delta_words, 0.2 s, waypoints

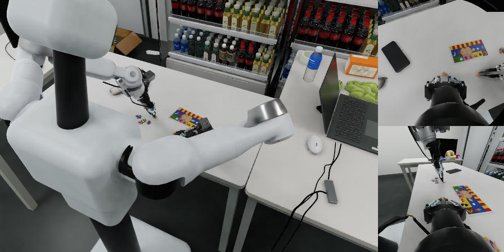R -60 969 909, -65 49 58, 66 0 75, 10. L -179 958 1022, 19 97 18, 68 0 -73, 27. Camera 978, 0 71 70, 100 0 0

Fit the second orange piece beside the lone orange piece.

R right 0 tipaway 0 close 1 L up 1 tipaway 0 close 1
